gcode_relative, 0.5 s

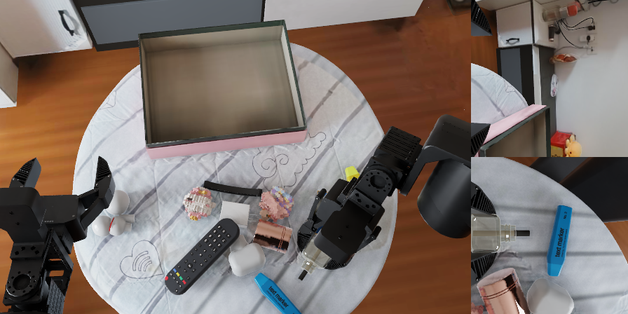R 271 -130 14, -29 31 -91, 73 69 1, 39. L 473 237 103, 94 -12 -30, -13 -99 -1, 94. Camera 157 28 754, 38 -7 -92, -17 -99 0

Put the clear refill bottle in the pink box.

T1 G91 G1 X2.2 Y0.4 Z23.3 A0.0 B0.1 C0.0 S0.0
T2 G91 G1 X0.1 Y-0.3 Z0.4 A-0.2 B0.0 C0.1 S94.4
